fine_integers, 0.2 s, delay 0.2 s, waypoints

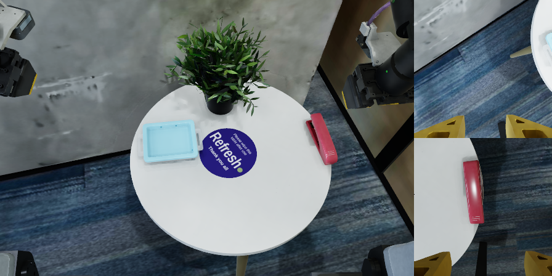R 298 -301 194, 26 4 -96, 13 -99 -1, 47. L 290 301 260, 43 -11 -89, -31 -95 -4, 25. Camera -116 3 718, 54 -2 -84, -1 -100 1
29777,-30104,19413,-30814,-2006,-4200,4692,28966,30056,25999,29814,-4909,7088,2456

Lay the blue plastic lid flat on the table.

31317,-27795,13856,-31073,-2648,-2748,4641,30523,26379,24114,28538,-7904,7108,2363
